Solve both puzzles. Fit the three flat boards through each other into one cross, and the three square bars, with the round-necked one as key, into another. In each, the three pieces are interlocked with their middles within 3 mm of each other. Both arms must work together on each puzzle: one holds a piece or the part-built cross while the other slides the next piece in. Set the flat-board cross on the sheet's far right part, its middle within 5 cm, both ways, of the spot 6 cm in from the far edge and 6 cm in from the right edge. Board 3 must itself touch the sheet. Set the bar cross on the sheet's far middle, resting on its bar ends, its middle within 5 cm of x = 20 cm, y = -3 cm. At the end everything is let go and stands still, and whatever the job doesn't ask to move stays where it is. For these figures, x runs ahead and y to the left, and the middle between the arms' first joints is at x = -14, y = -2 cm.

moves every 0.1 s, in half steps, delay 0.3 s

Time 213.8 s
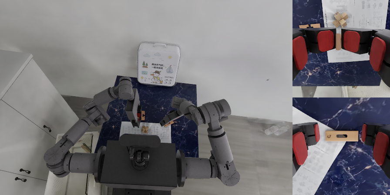C557 R551823398486597522589502546106e563661332 L490787384513599494484496401002e423715372

hold
hold
hold
hold
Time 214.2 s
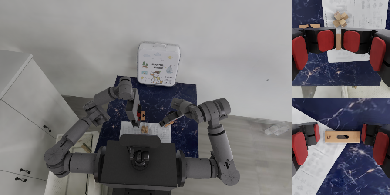C557 R551825398486596522589502546106e564662334 L490787384513599494484496401002e423715372

R500504500
R500510500
R500506500
hold
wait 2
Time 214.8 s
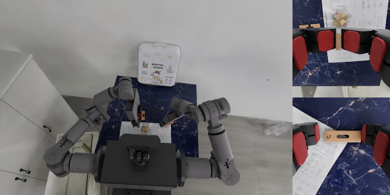C557 R551826398486597522589503546106e564663335 L490787384513599494484496401002e423715372

R500500500500498500460
R500500500500498500460
R500500500500500500460
R500500500500500500460
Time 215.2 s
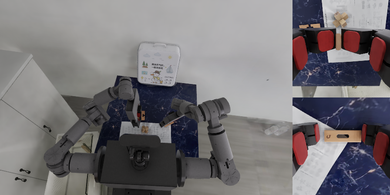C557 R551826398486596522589503546089e564663335 L490787384513599494484496401002e423715372

R500500500500500500460
R500500500500500500460
R500500500500500500460
hold
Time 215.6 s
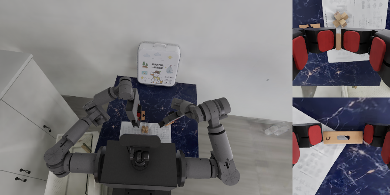C557 R551826398486596522589502546066e564662335 L490787384513599494484496401002e423715372

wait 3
R502492501
R502484501501498498490
R486476507501490498490
R470470511500482500490
R445478517497464500490
R424486523497450500490
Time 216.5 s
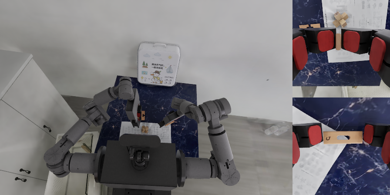C557 R551823399486596522587502549066e564662334 L490787384513599494484496401002e423715372

R412492528499442502490
R408494530499440502490e484550536
R409494531500438503490e476560535
R405494528502438504490
